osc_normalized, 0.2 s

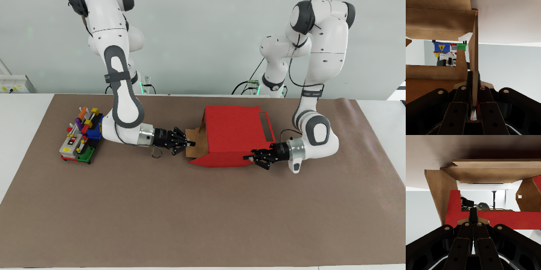R 502 -49 87, -2 94 -33, -100 -2 0, 0. L 560 165 78, 5 -98 -20, 100 6 -5, 4. Camera 1059 -56 891, -60 5 -80, 3 100 4

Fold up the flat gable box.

[0.130, 0.002, 0.026, -0.003, -0.009, -0.006, 1.00, 0.000, 0.000, 0.000, 0.000, 0.000, 0.000, 1.00]
